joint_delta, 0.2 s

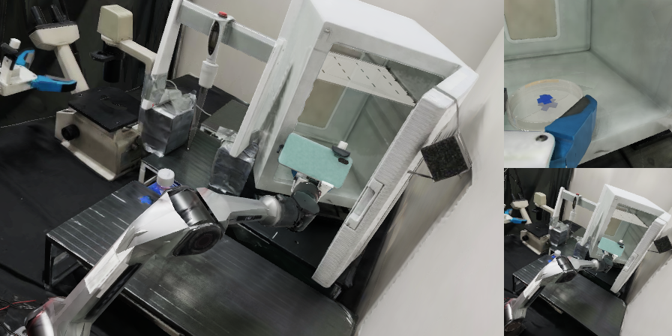R joints -27 125 -105 96 37 34, 678 -138 86, 98 14 -17, 13 -99 -1, 91. Camera -257 -303 631, 79 28 -54, 49 -82 29

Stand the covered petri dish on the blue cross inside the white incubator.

R500500500500500500466
